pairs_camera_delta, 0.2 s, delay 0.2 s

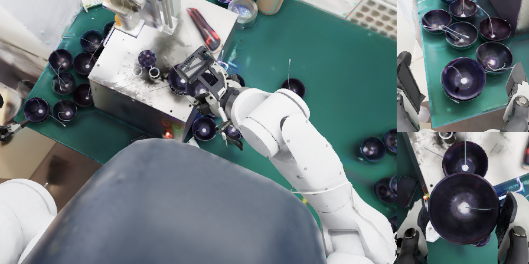R 9 -105 713, -49 -36 79, 72 -68 13, 78. L -522 -65 881, 62 -65 44, 76 64 -13, 96. Camera 978, 0 -19 -98

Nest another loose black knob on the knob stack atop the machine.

R: position x=-12 y=-12 z=+5 rotation rx=-0.3 ry=-0.2 rz=+0.0 grip=-41 | L: position x=+0 y=+0 z=+0 rotation rx=+0.0 ry=+0.0 rz=+0.1 grip=+1
